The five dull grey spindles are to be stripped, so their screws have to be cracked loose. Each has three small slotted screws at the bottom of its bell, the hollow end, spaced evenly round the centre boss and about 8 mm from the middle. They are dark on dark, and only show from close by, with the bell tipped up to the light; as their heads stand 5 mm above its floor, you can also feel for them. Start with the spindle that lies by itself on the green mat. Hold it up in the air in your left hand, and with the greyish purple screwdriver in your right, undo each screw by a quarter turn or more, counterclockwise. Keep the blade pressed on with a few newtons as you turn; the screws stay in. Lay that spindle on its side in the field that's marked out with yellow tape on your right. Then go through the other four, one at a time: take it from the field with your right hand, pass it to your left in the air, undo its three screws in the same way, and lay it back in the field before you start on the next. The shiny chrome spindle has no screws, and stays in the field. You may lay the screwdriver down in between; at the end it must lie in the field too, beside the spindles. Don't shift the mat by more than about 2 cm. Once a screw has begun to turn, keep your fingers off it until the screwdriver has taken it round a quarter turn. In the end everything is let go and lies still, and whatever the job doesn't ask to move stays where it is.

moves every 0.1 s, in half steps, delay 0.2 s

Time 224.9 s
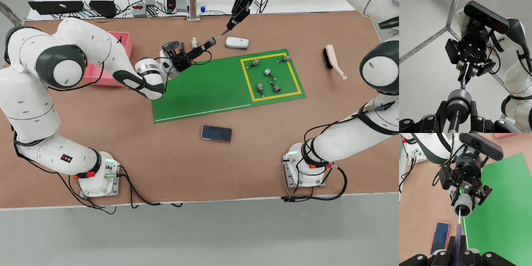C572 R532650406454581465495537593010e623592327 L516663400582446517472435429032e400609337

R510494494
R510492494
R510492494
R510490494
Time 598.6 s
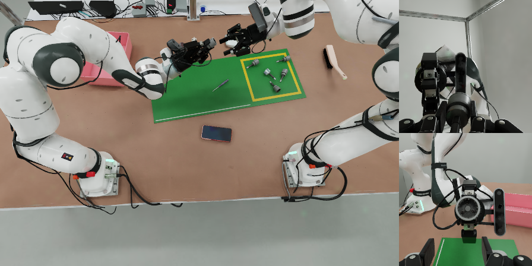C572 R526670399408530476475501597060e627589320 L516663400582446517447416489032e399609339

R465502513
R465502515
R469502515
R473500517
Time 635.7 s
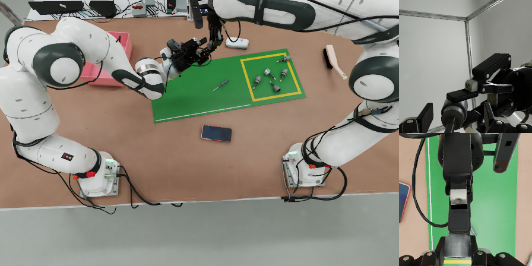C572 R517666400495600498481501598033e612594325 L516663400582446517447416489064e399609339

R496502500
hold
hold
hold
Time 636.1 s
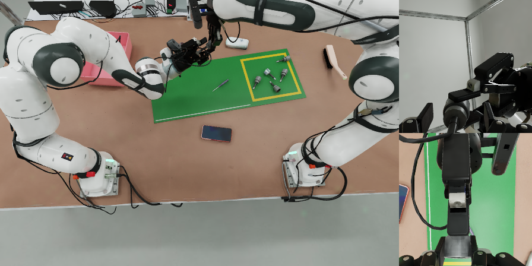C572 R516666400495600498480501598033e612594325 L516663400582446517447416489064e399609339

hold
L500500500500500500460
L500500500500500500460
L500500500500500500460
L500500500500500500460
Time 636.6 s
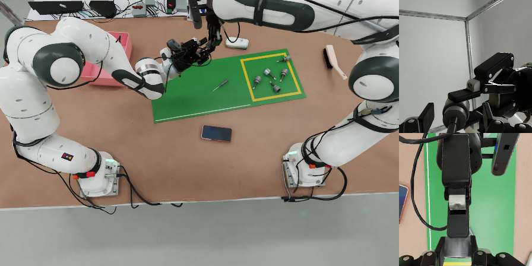C572 R516666400495600498480501598033e612594325 L516663400582446517447416489054e399609339

L498496500500502498468
L498496500500502498468
L498496500500502498468
L498496500
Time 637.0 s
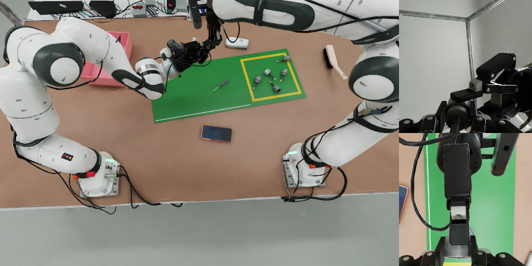C572 R516666400495600499480500598033e612594325 L516663400583446517447416489032e399609339

L498496500
L498496500
L498496500
L498496500
L498496500
L498496500
L498496500
L498496500
L498496500
L498496500
L498496500
L498496500
R504502498500498500528 L498496500
R504502498500498500528 L498496500
R504502498500498500528 L500496500
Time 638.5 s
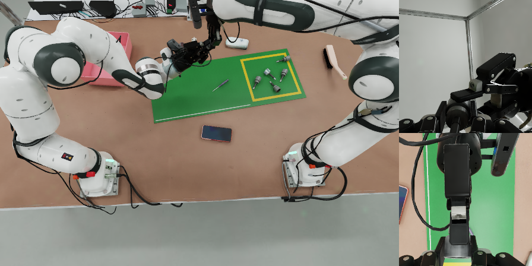C572 R516666400495600499481500598033e612594325 L516663400582446517447416490032e399609339

R502500500500498500519 L502504500
R500494500502498502505 L504514498500498506490
R498490502 L504516498500498506490
R498490502 L504516498500498506490
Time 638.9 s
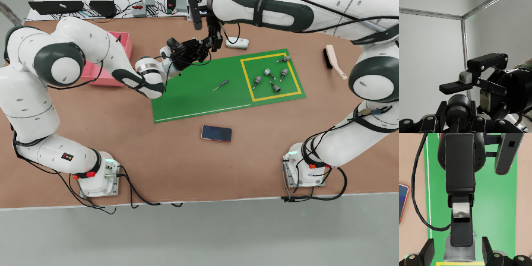C572 R517667400495600498481501598061e612594325 L515660400581443516444418490032e399609339

R498492500 L504514496500498506490
R500496500 L502510496
L502506494
L500502494
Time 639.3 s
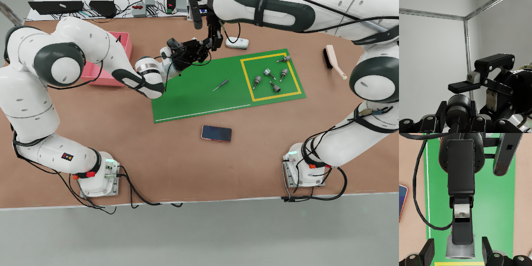C572 R516666400495600499480500598060e612594324 L515662401582445516446416490032e399609339

L500500494
R512492502498500506500 L500500494
R526482505495500514500
R536478506493500524500
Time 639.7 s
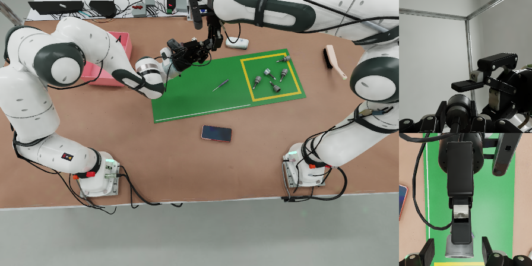C572 R516666400494600499480500598060e613593324 L516663400582446516447416490032e399609339

R540478502491502530500 L498496502
R532486495490502538500 L498496502
R520496489488502544500 L498496502
R511506484488502550500 L498496502
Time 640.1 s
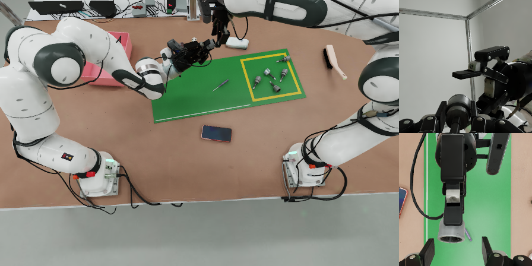C572 R521664403484599497479499598060e617591321 L516663400582446516447416490032e399609339

R509512484488502550500 L498496502
R507514486488502550500 L498496502
R505512486488502550500 L498496502
R501510488488502550500
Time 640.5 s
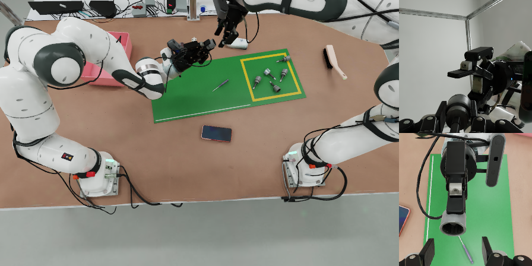C572 R523664402461592492479500598060e623588315 L516663400582446516447416490032e399609339

R498508490488502550500
R496506492488502552500
R496504492488502552500
R494502494490502552500
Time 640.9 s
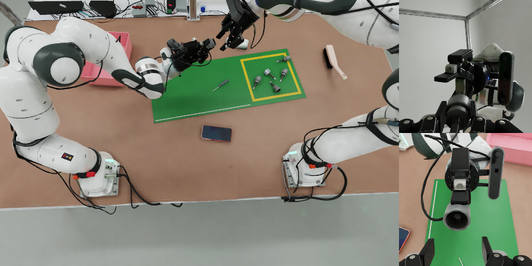C572 R524668401439578487479500598060e627587312 L516662400582446516447416489032e399609339

R492500494490502550500
R486498491488500552500
R482500491486500551500
R476498495488500544500
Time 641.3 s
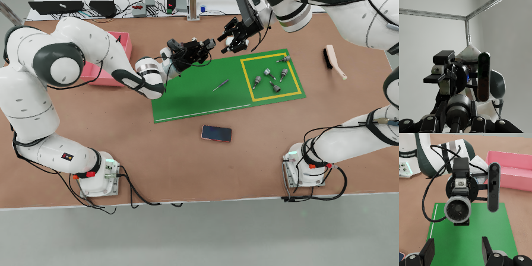C572 R525670401421560485480499598060e628587312 L516663400582446516447416490032e399609339

R472502501491500536500
R466498503491498530500
R462496504493498528500
R464494506493498526500
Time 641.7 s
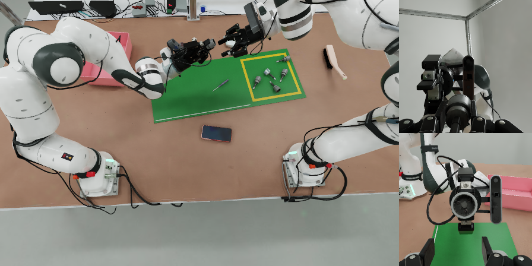C572 R524672399411543483481499598060e628588315 L516663400582446516447416490032e399609339

R470492509493498522500
R476490509493500516500
R480486511496500512500
R482482511496500512500
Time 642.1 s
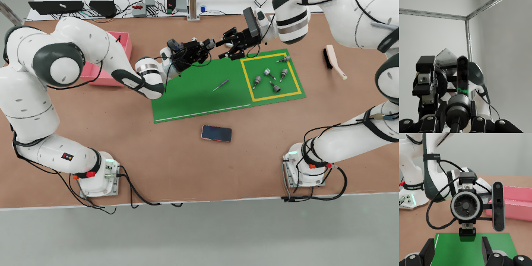C572 R521674398408535482480499598060e627588318 L516663400582446516447416490032e399609339

R482480509496500510500
R482482509496500510500
R486486511498500508500
R488492511
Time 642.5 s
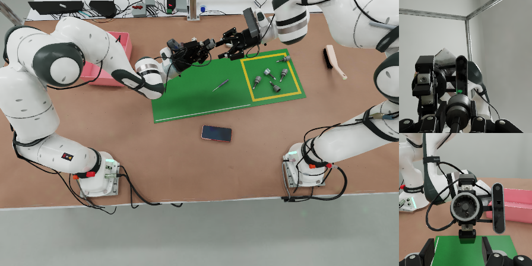C572 R521673398407532482481500598060e626589319 L516663400582446516447416490032e399609339

R490496510
R492500508
R496502504
hold
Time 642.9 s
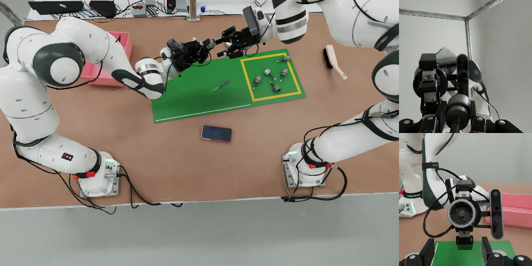C572 R519672399406530481481500598060e626589320 L516663400582446517447416490032e399609339

hold
R500498496
R500498496
R502498498
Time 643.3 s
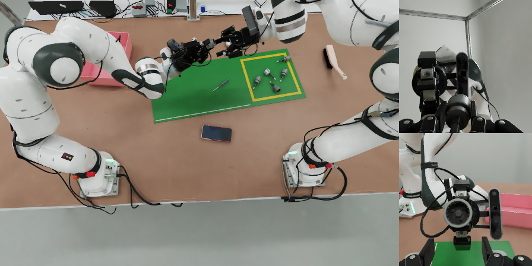C572 R519672400406530481480500598060e625589321 L516663400582446517447416490032e399609339

hold
hold
hold
R502498496
R500498496
R502498496
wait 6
R502504498
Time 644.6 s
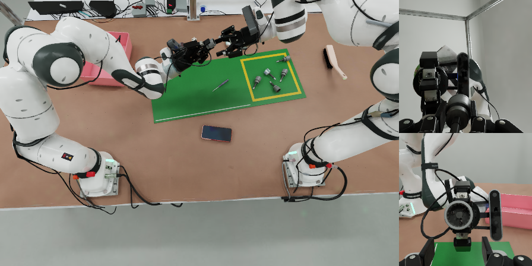C572 R519672400406530481480500598060e625589320 L516663400582446517447416490032e399609339

R502504498
hold
hold
hold
hold
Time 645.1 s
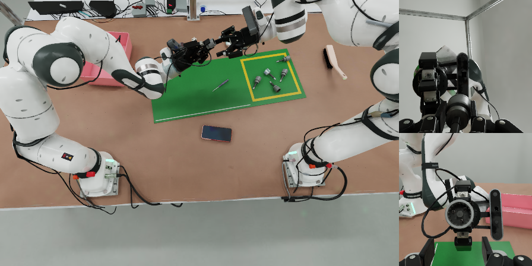C572 R519672400406530481480500598060e626589320 L516663400582446517447416490032e399609339

hold
R530498507500500500474
R558494512500500500474
R585492516500498500476
R572494507500496500493
R568516507500490498500
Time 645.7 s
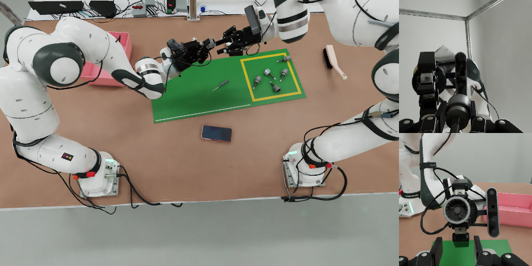C572 R523672401406530483482500598038e627589320 L516663400582446517447416490032e399609339

R560542507502486496500
R558560508502482494500
R547582516500478494500
R535598521500476494500
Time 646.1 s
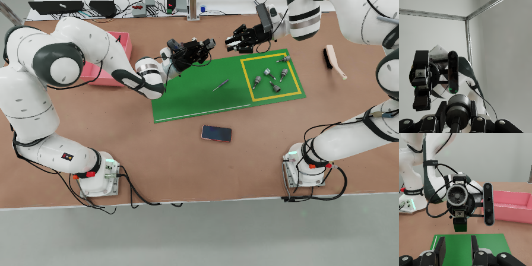C572 R534673404407531482480499598035e629589321 L516663400582446517447416490032e399609339

R525608529500474494500
R511584528500478496500
R509584530500478496500
R511586530500476496500
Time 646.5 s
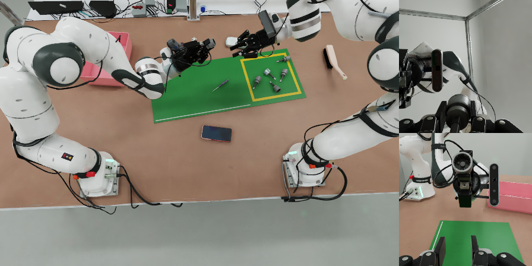C572 R540686405409533475473499596035e627592329 L516662400582446517447416490032e399609339

R517594531500474494500
R515576527500480496500
R517582529500480496500
R519588527500478496500
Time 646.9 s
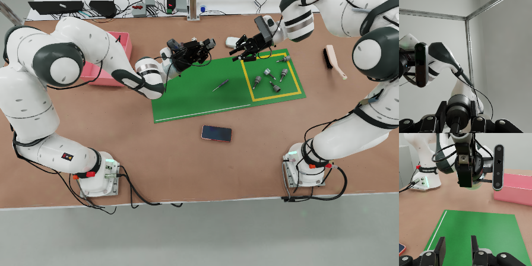C572 R541695408411535470467499595035e625596337 L516662400582446517447416490032e399609339

R523598529500474496500
R517580525498478496500
R517586525498478496500
R519594525498476496500
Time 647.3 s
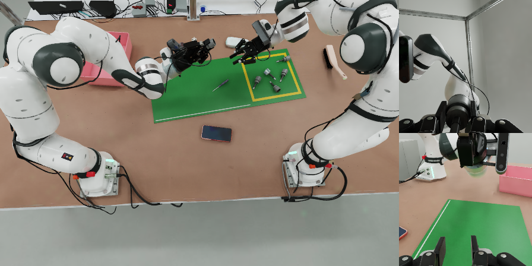C572 R544705411414537465461498592035e623602346 L516662400582446517447416490032e399609339

R523602525500474494500
R519582521500478496500
R521588523498478496500
R523594523498476496500
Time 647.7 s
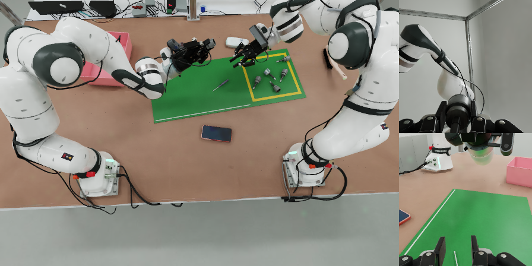C572 R546716413417538459455499589035e622609354 L516662400582446517447416490032e399609339

R527598523500474496500
R523586521498478496500
R521580517498480496500
R519572513498480496500
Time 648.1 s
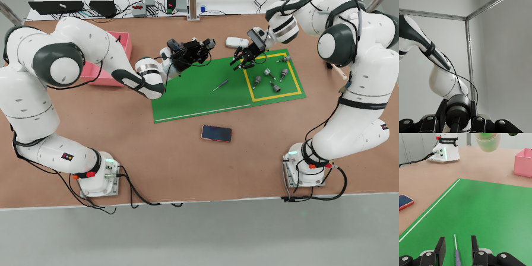C572 R548726416421540454449499586035e620617361 L516662400582446517447416490032e399609339

R520566511498480496500
R518560509498482496500
R518554507498484496500
R518550505498484496500
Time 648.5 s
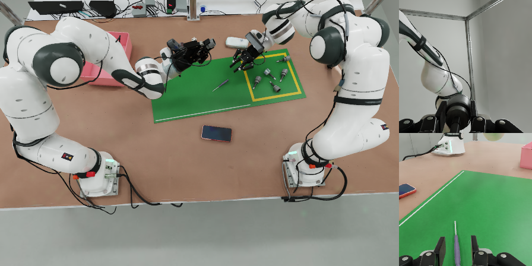C572 R549734419424541450445499584035e620624366 L516663400582446517447416490032e399609339

R518546503498486498500
R518544501498486498500
R518544501498486498500
R518544499498486496500
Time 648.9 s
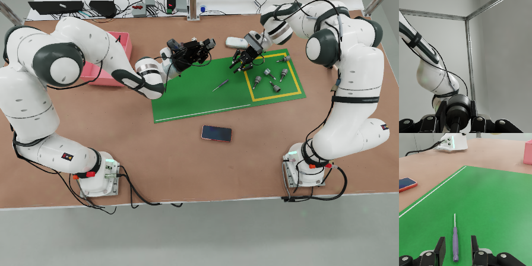C572 R550737420425542449443499582035e619628368 L516662400582446517447416490032e399609339

R518538499498486496500
R516532497498488498500
R514528495496488498500
R514526493496490498500
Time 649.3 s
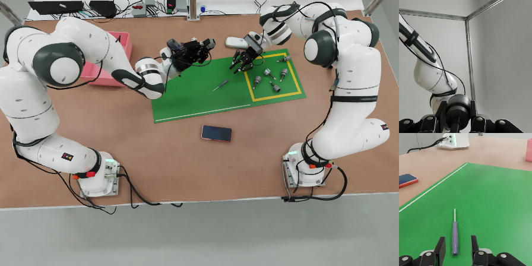C572 R551740421426542448442499581035e619631370 L516662400582446517447416490032e399609339

R514526493496490498500
R514526493496490496500
R512524497498492498500
R506518498498494498500
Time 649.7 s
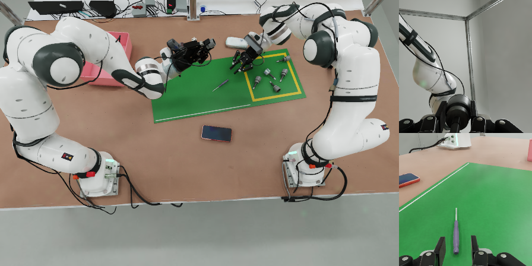C572 R551741421427542446440499580035e619632370 L516662400582446517447416490032e399609339

R502508500
hold
R500496500
R500494500
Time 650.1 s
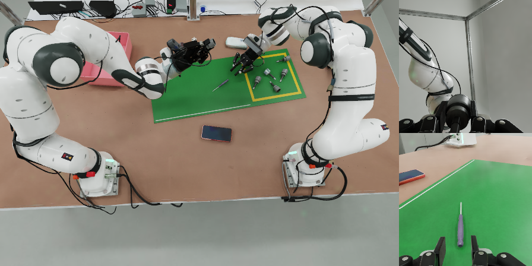C572 R553744420429542443438501578035e619635372 L516662400582446517447416490032e399609339

R500494498
R500496496
R500496496
R500496496
R500496496
R500496496
R500496496
R500496496
R500498496
R500500494
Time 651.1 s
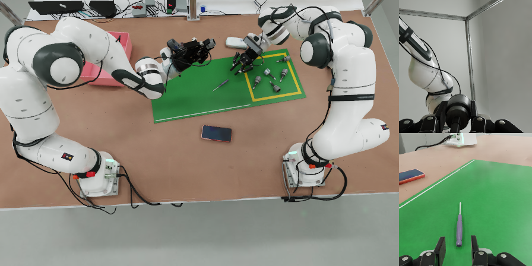C572 R552743421429542443437500578035e619635372 L516662400582446517447416490032e399609339

R500500494
hold
hold
hold
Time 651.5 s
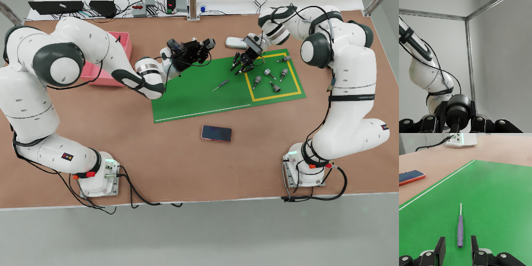C572 R553743420429542443438501578035e619635372 L516662400582446517447416490032e399609339

hold
R498502504
R500502504
R479512487
R459520470
R444526458502498500500
R436524453
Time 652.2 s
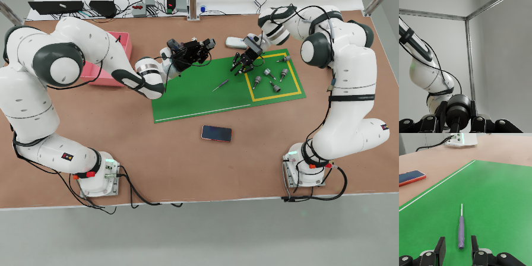C572 R552744419430542443437501578035e618635371 L516662400582446517447416490032e399609339

R442518460
R455516472
R467514485502504506500
R474510493502506508500
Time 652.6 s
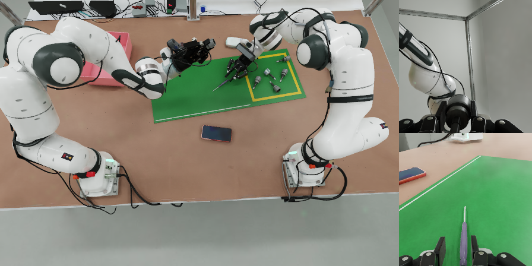C572 R544748412433544441435503576035e614634370 L516662400582446517447416490032e399609339

R478510499502506508500
R480512503502506510500
R482514505502506510500e512516510
R480518505502506510500
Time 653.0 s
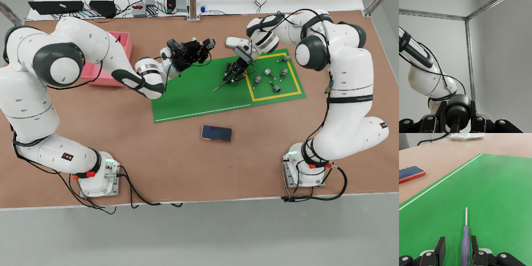C572 R542750409433545440435504576035e613634369 L516662400582446517447416490032e399609339

R482522505502506510500
R484522507502504510500
R488518509502504510500
R490512512502504510500
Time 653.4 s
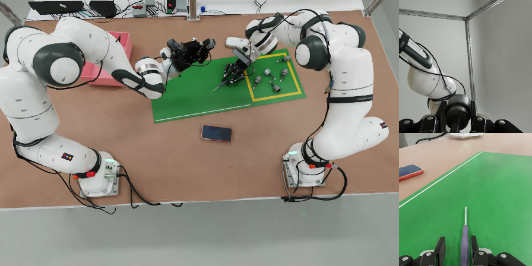C572 R541752408433545441435504576035e613634369 L516662400582446517447416490032e399609339

R489508514502504510500
R489506514501504512500
R489506514501504512500
R487506513501504512500
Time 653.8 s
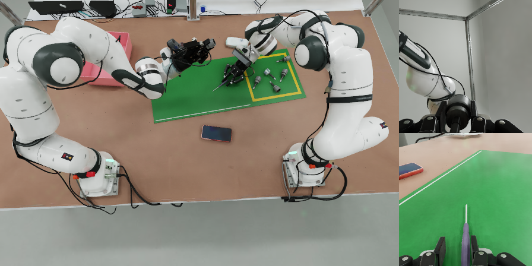C572 R541753408433545441435504576035e613635370 L516662400582446517447416490032e399609339

R489506514500504510500
R492506512500504506500
R492506512
R494506508
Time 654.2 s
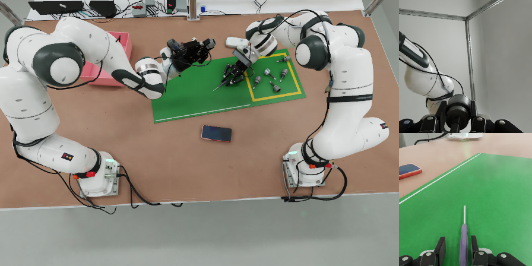C572 R540753408431543442436501577035e614636370 L516662400582446517447416490032e399609339

R496504504
R498504502
R498506500
R500506500
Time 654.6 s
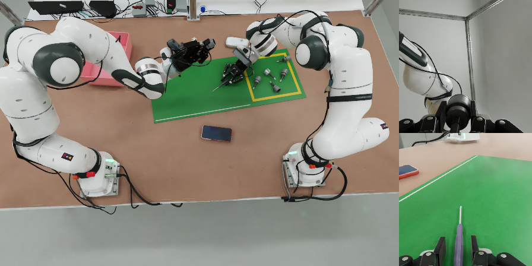C572 R540753409430542442437500577035e614637371 L516662400582446517447416490032e399609339

R500506498
R500506498500500498466
R500506498500500498466
R500506498500500498467
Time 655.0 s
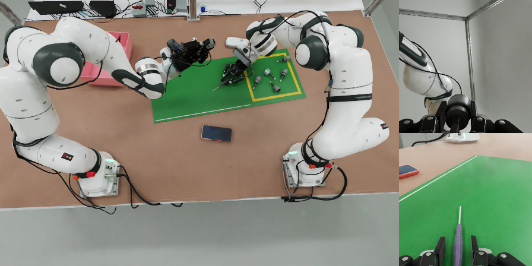C572 R540753409430542442437500577034e614637371 L516662400582446517447416490032e399609339

R500506500500500498484
R500506500500500498491
R500506500500500498491
R500506500500500498491
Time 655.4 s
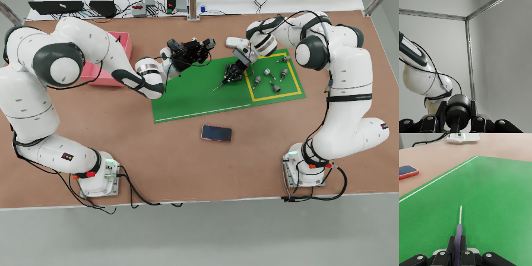C572 R539753409430541442437500577010e614637371 L516662400582446517447416490032e399609339

R500506500
R500506500
R500506500
R500506500
R500506500
R500506500
R500506500
R500506500
R500506500
R500506500
R500506500
R500506500
R504476502 L500500500514490503490
R508446504 L500500500528482505490
R510416506 L500500500540474508490
R512414504 L500500500532478505490
R516394497496502494491 L500500500534476505490
R522384489494506490491 L498498502538474506490
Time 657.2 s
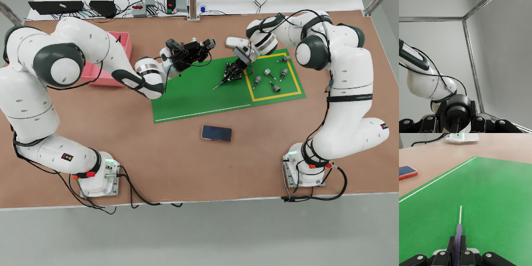C572 R539749412429542443437498578010e615635370 L516663400583446516451417474032e399609338

R529376479495508488491 L498498502544470506490
R529396473494506490491 L498498502534476503490
R529394465493510486491 L496496502536476504490
R530394461493514482491 L496496500538474504490
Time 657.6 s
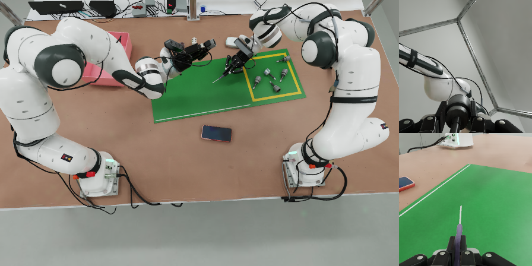C572 R539739415429544446439500579010e616628367 L516663400583447516458421456032e400608338

R532386459491520476491 L496496502544470506490
R528404463495516480491 L496496500534476503490
R526400461495518478491 L496496500536476504490
R528398459495520478491 L496498500538474504490
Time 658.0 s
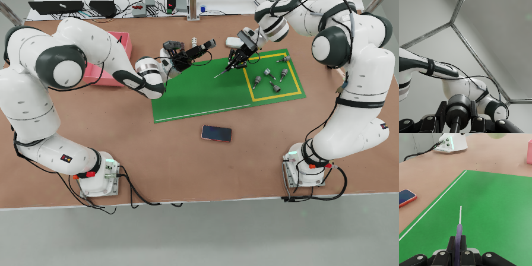C572 R541726414428547449445506583010e617618361 L516663400583447516467430437032e400608337

R530394459495522474491 L496498500544470506490
R528412461495518480491 L496498500534476503490
R530408459497518478491 L496498500522484501490
R532406457495518476491 L496498500510490498490
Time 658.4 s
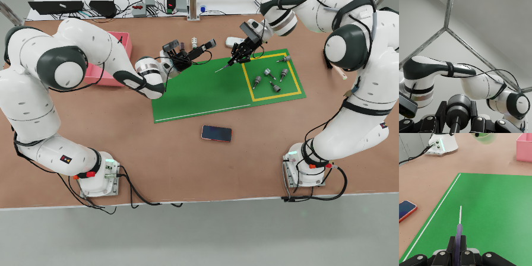C572 R543714414428553455454511588010e619607351 L516663400583447516478442422032e401608336

R536402457495520474491 L494498500506494498490
R534418457497516478491 L494498500504496498490
R534414457497516476491 L494500498
R536412457495518474491 L496500498
